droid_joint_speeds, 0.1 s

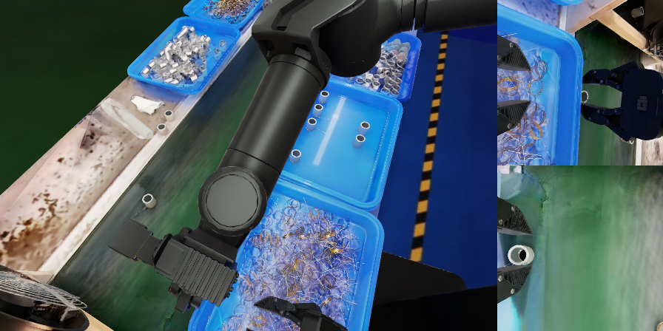R joints 108 -176 -75 -78 -149 -1 -66, 405 109 24, 18 4 -98, -8 -100 -6, 39. L joints 25 42 -44 -132 39 15 59, 269 128 40, 77 1 -64, 0 -100 0, 38. Camera 282 142 596, 18 -49 -85, -94 -34 0

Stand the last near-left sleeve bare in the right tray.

[0.22, 0.00, -0.23, 0.13, 0.32, 0.18, -0.12, 0.63, 0.00, 0.00, 0.00, 0.00, 0.00, 0.00, 0.00, 0.63]
